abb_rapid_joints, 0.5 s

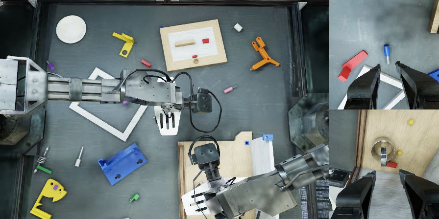R joints 26 10 6 1 73 101, -191 -112 135, -1 -1 -100, 27 -96 1, 34. L joints 3 28 -7 0 69 -1, 31 8 66, 0 1 -100, -100 -7 0, 23. Camera -122 3 857, 20 0 -98, 1 -100 0
T_ROB_R: MoveAbsJ [26.5,10.0,6.1,0.8,73.0,101.5], vmax, fine, tool0;
T_ROB_R: g_MoveTo 34.4;
T_ROB_L: MoveAbsJ [3.4,28.2,-6.6,0.0,68.7,-1.1], vmax, fine, tool0;
T_ROB_L: g_MoveTo 22.7;

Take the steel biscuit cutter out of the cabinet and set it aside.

T_ROB_R: MoveAbsJ [26.7,11.4,7.9,0.7,69.7,101.5], vmax, fine, tool0;
T_ROB_R: g_MoveTo 33.4;
T_ROB_L: MoveAbsJ [3.4,28.1,-6.6,0.0,68.7,-1.1], vmax, fine, tool0;
T_ROB_L: g_MoveTo 22.8;
